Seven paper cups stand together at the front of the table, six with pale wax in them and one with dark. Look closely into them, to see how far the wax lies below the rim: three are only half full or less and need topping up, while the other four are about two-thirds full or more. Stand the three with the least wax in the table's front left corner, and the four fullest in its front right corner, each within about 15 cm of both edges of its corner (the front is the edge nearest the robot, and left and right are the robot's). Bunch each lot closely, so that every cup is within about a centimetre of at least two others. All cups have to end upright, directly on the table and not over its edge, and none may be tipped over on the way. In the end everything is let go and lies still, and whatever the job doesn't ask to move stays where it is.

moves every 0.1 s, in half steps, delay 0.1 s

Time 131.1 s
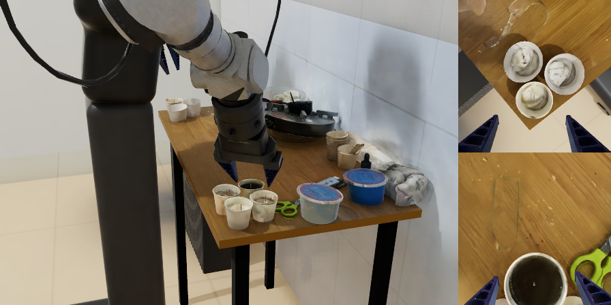C522 R514614488516587547594500467068e481509410 L459593635531594486460500408062e418463638

R478422448
R471428432
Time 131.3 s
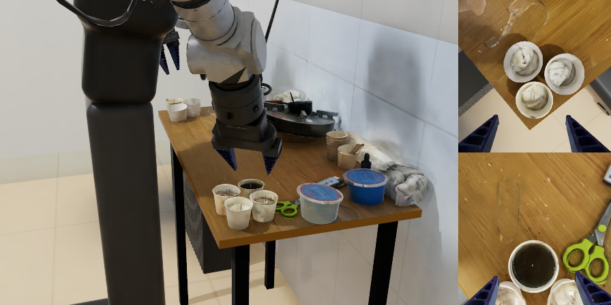C522 R513608485517587547594500466068e483499410 L459593635531594486460500408062e418463638

R458436431500494504500e433386513
R460430425e423380520
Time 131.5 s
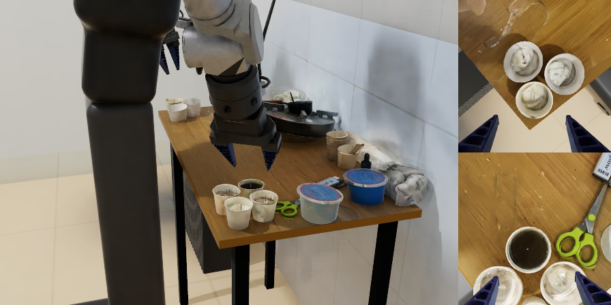C522 R512603480517587547594500466068e482489410 L459593635531594486460500408062e418463638

R472436424e436386525
R482444425e450398528
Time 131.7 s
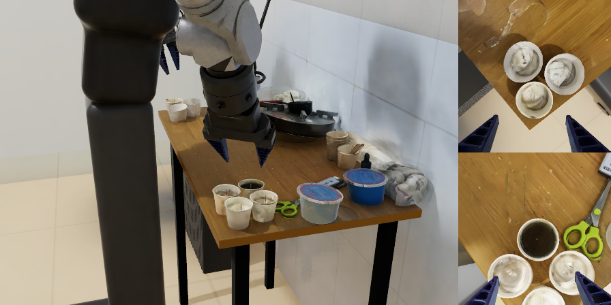C522 R509599477515586549594502467068e477483411 L459593635531594486460500408062e418463638

R493462442494498496500e472426524
R499480464e487456517
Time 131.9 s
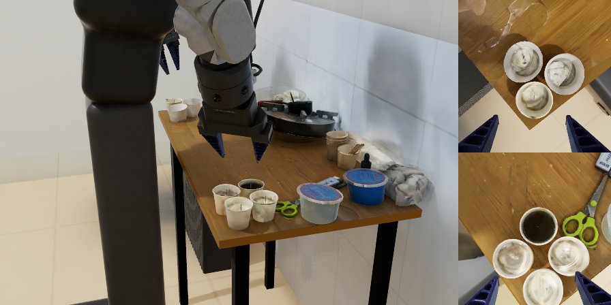C522 R507595472515586549595501468068e473476412 L459593635531594486460500408062e418463638

R499494488
hold
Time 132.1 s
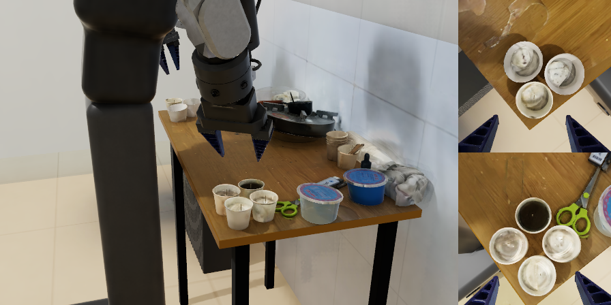C522 R507593469516587547595500468068e472472414 L459593635531594486460500408062e418463638

hold
hold
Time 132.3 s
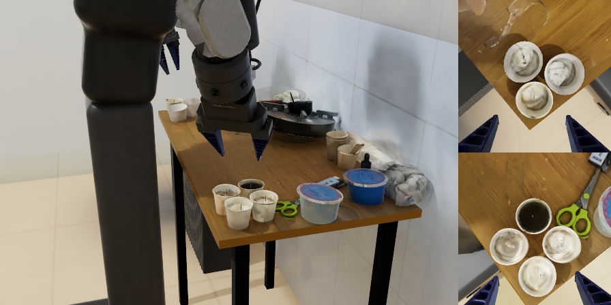C522 R507593469516587547595500468068e472472414 L459593635531594486460500408062e418463638

hold
hold
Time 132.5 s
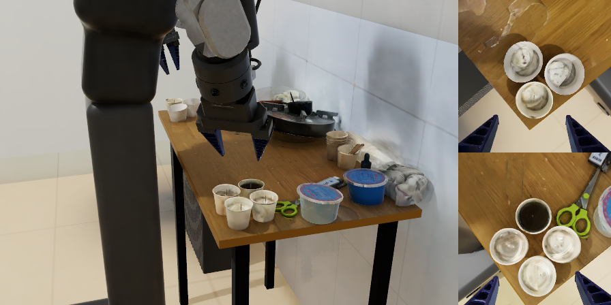C522 R507593469516587547595500468068e472472414 L459593635531594486460500408062e418463638

hold
hold
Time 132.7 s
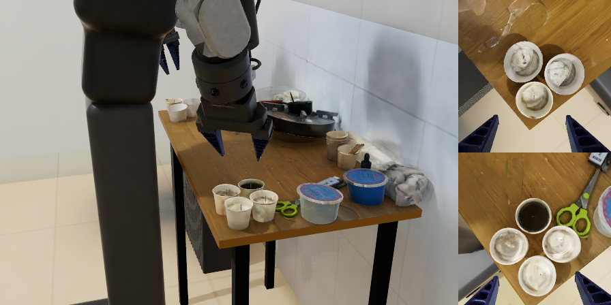C522 R507593469516587547595500468068e472472414 L459593635531594486460500408062e418463638

hold
hold
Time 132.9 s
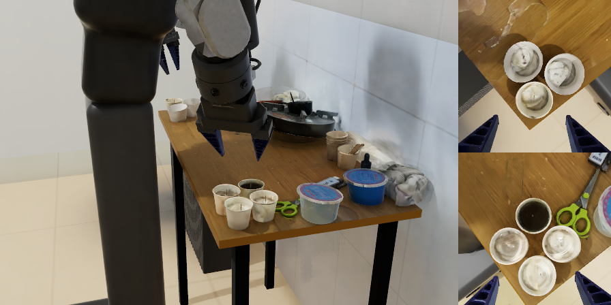C522 R507593469516587547595500468068e472472414 L459593635531594486460500408062e418463638

hold
hold
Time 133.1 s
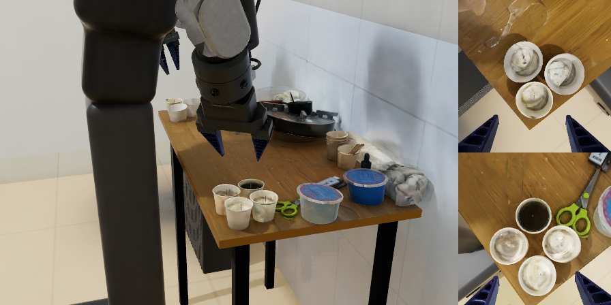C522 R507593469516587547595500468068e472472414 L459593635531594486460500408062e418463638

hold
hold
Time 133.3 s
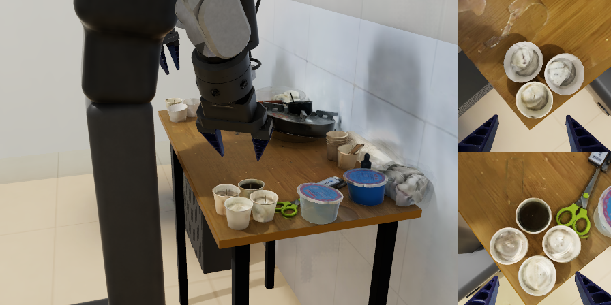C522 R507593469516587547595500468068e472472414 L459593635531594486460500408062e418463638

done
